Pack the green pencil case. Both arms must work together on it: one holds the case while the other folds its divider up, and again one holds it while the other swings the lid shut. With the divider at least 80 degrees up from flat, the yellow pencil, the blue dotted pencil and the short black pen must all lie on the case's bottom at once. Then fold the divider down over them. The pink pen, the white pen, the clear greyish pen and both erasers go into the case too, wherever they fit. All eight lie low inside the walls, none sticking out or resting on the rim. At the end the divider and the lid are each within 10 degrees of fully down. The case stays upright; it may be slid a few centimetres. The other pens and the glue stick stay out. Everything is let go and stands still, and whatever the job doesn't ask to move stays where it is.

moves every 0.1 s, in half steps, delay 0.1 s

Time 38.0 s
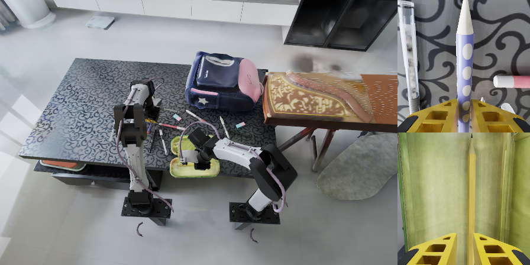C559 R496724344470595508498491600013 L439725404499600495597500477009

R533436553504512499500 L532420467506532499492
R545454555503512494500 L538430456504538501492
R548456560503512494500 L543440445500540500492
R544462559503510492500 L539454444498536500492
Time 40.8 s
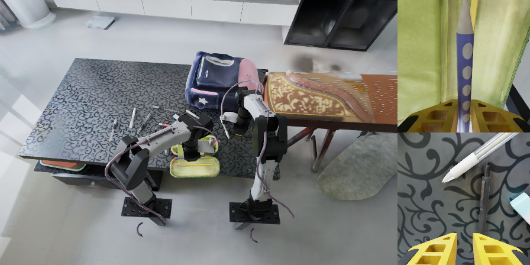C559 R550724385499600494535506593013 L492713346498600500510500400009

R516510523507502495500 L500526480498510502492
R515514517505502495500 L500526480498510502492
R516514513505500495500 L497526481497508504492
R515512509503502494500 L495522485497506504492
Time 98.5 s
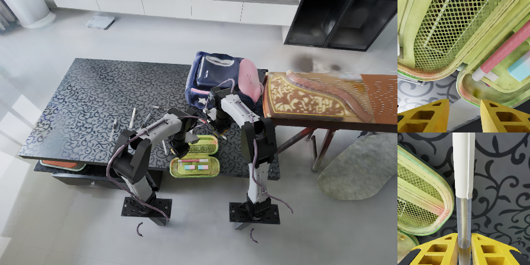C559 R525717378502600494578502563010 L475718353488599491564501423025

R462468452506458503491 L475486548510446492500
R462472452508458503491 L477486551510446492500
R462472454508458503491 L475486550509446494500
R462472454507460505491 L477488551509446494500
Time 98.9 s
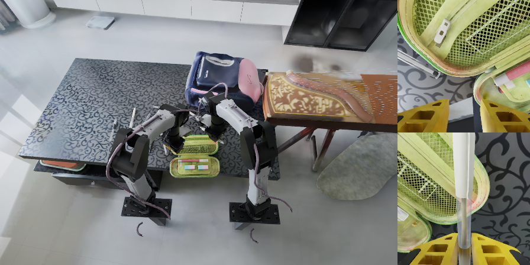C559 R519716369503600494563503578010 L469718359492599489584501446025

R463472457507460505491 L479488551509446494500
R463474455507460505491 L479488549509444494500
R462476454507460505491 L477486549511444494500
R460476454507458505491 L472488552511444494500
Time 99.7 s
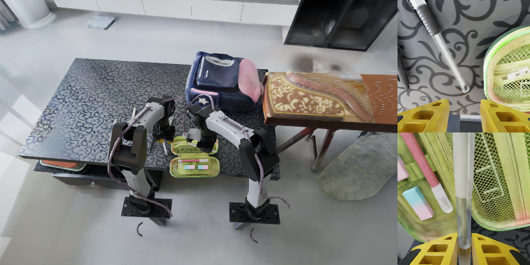C559 R509715356504600495533503594010 L460719369497600491600503493025

R469490460505460505491 L464492554511444498500
R470498464505460505491 L471504548511452498500
R475502467505464505491 L476514540511460498500
R480500474505470505491 L482516531507470497500
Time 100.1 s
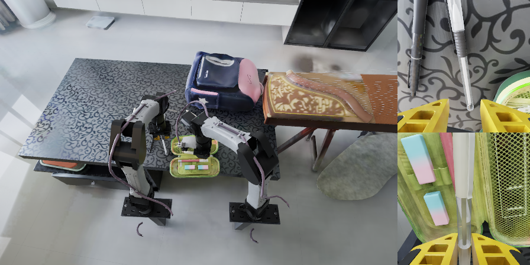C559 R504718350504600496516504599010 L455721375498600494598503518025

R487498481505474505491 L487518518502480498500
R488494486505478505491 L490520510502486498500
R490492488505480505491 L493518507502492498500
R490492490505482507491 L492518501500494500500
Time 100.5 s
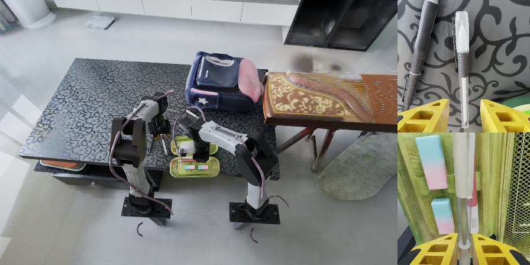C559 R503721347504600496506504600010 L454724378499600497596502527025

R490494490505486505491 L492516501
R492494490505490505491 L492514501
R490494490505492505491 L492514501
R493490493505492505491 L491508503
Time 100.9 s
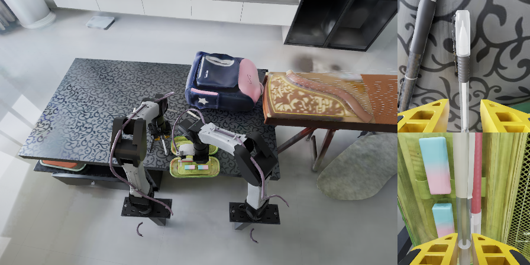C559 R502723347504600496502504600010 L454726378499600497596502528025

R493486495503492505491 L491506503
R493484495503494505491 L491502503
R493482495505494505491 L491502503
R492482497505494505491 L491502503
R492482497503494505491 L491500503
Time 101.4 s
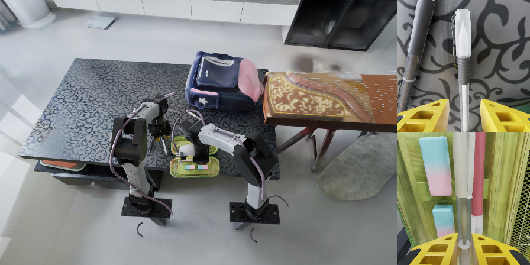C559 R502724346504600497502503600010 L454727378499600497596502528025

R492484497503494505491 L493500503
R494488497503496505491 L496500501
R496492499
hold
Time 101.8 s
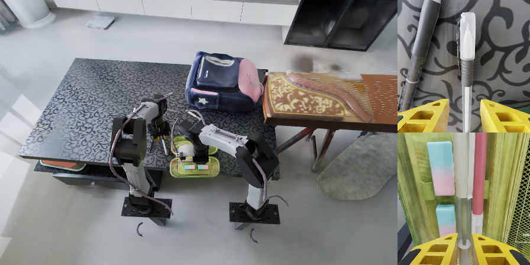C559 R501722346502600499499501600010 L453727378499600497596502529025

hold
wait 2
R500508500 L500508502500500500506
R500516500 L502516502500500500506
R502520498 L502522500
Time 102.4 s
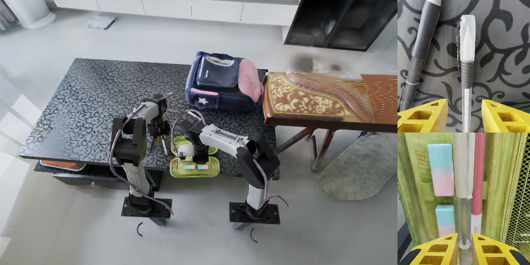C559 R501722346501600499499501600010 L453728379499600497596502529029

R503522496 L501522496
R503524496 L501520496
R502524498 L501518496
R503520496 L501514496
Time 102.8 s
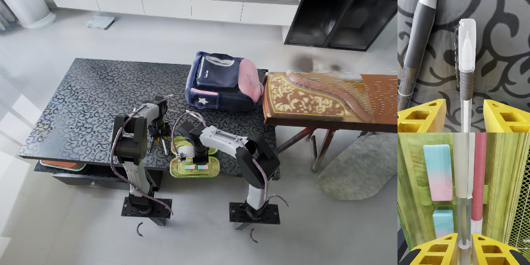C559 R501724346500600500499500600010 L453731379499600497596502529030

R505522497 L501514496
R505526497497500495491 L503516496
R503524496497500495491 L503512496
R503520496495500495491 L501508494
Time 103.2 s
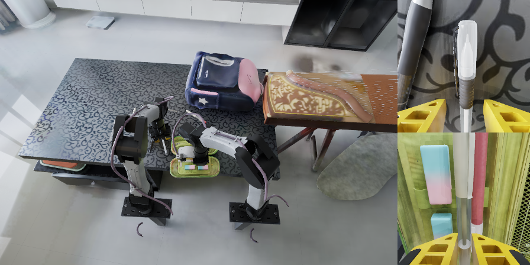C559 R501726346500600501499499600010 L453733379499600497596502529030

R503518496495500495491 L502502498
R503518496495500495491 L502502498
R503516496495500495491
R502516498495500495491
R502512498
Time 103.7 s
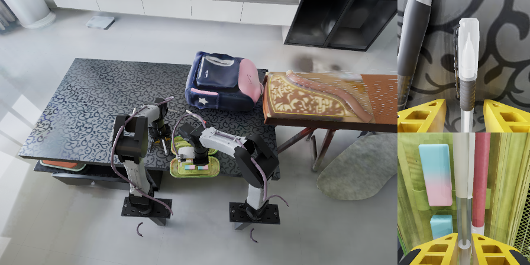C559 R501728346501600499499501600010 L453734379499600497596502529030

R502504500
hold
hold
hold
R500500502502500500514 L500500500500500500470
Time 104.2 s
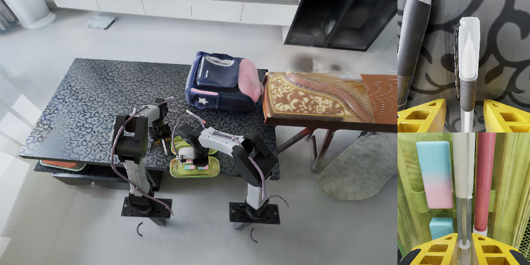C559 R502728346502600499499501600010 L453734378499600497596502529030

R500500502502500500506 L500500500500498500470
L500500500500500500491
L500500500500500500491
L500500500500500500491
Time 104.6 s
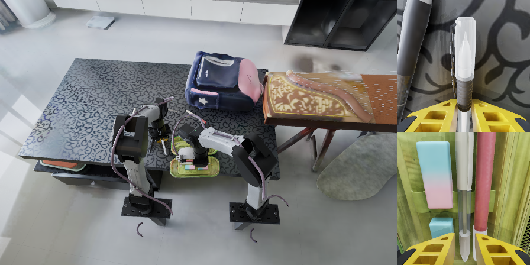C559 R502728346502600499499501600016 L453734378499600497595502530010

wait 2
R490482508505500505500 L502482513506500499491
R481466517508500510500 L503466527513500498491
R483426515508500510500 L504418523513500498491
R486386512508500510500 L502370521513500498491
R503398515508504510500 L505368519513516498491
R519430520510506510500 L509388520517532497491
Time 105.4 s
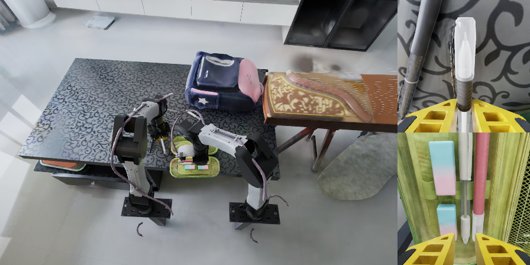C559 R501720346502600499499502600016 L453726378499600494595503530011

R538464515503508505500 L511422504509544497491
R550476515500510500500 L514438492502552498491
R555480512500508500500 L525442486507556497491
R557482508500508500500 L538444482513560496491
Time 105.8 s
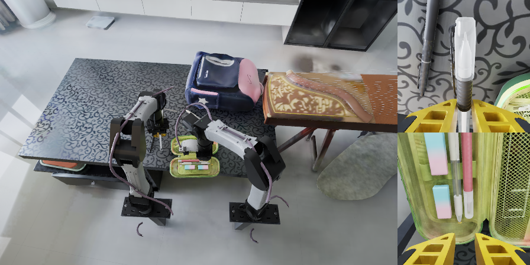C559 R506715348501600500503500600016 L453718376498600491599503513011

R560484507498508498500 L548450472513562496491
R560488505498508498500 L548462460509560497491
R560490507500508500500 L547476452505560497491
R562490505502508500500 L548480450504558499491
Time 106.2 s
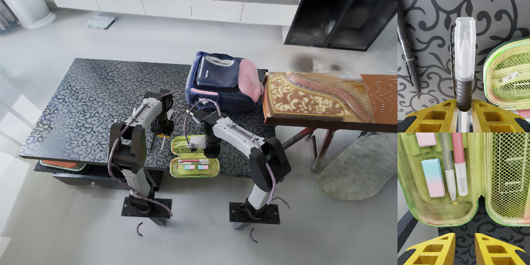C559 R515714350502600498508502600016 L461714372498600495599501484011

R562488507502508500500 L548478450507558497491
R560490507502506500500 L550476450507558497491
R560492507500506500500 L547476452507558497491
R560492505500506500500 L547478452507558497491
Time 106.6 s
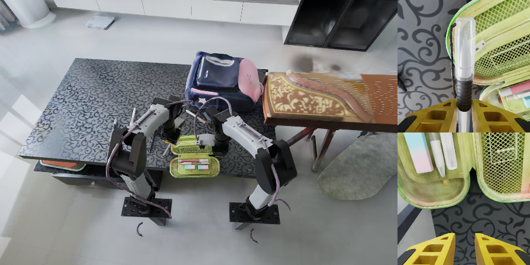C559 R525713353502600498514502599016 L469713362497600494589500454011

R558492506502506502500 L547480452505556497491
R558492504502506502500 L547480454505556497491
R558492504502506500500 L545482453505556497491
R558494506502506500500 L543482453505556495491
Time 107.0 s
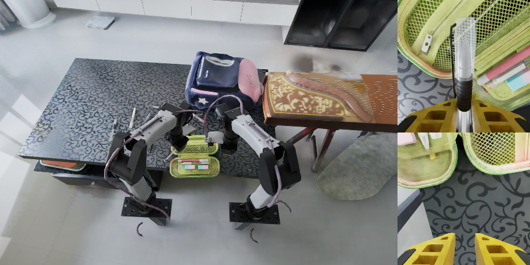C559 R533713354501600498518502598016 L476713356496600495575500433011

R558494506502506500500 L541484455505556495491
R558494506500506500500 L540484458505556495491
R556494504500508500500 L544488457505556495491
R556494506502508500500 L547492456505558495491
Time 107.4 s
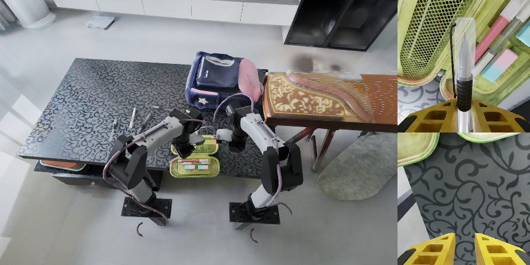C559 R541713357501600498523502597016 L483713349495600495554499416010

R556496506502506500500 L549498452505556493491
R556496506502506500500 L549502452505556493491
R538496501 L534496468505540495491
R538498501 L529498473505540495491
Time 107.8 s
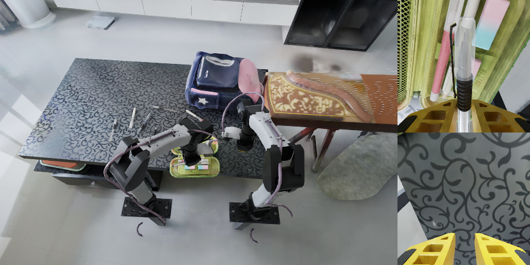C559 R550713358501600498528502596016 L491716341494600497528498404010

R540498503500502500500 L527504476503540494491
R536498502 L520504479503536494491
R534500504500504500500 L515500484503526496491
R530500505500504500500 L510498488503520496491
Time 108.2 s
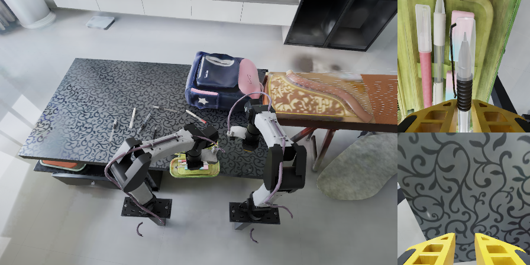C559 R555713359501600498529502596016 L494718338495600498512499401010

R531502508500506500500 L512498490503516496491
R527502509 L508498491500514498491
R525500509502504500500 L509498494500512498491
R517498509 L507498493502510498491
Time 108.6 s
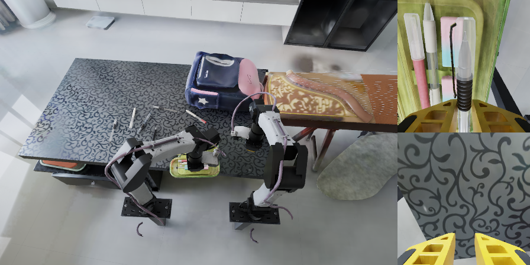C559 R559714359501600497531503595016 L495719337496600498506499400010

R516498511 L507502493500508498491
R518500511 L508508491500506498491
R522500512 L507510493
R517498509 L505508493
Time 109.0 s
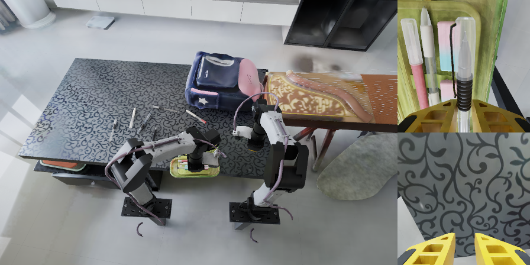C559 R561714359501600497532503595016 L496720336496600499505499400010

R510496510 L503502492
R508496510 L503498494
R508496510 L505498495
R506496509 L505498497
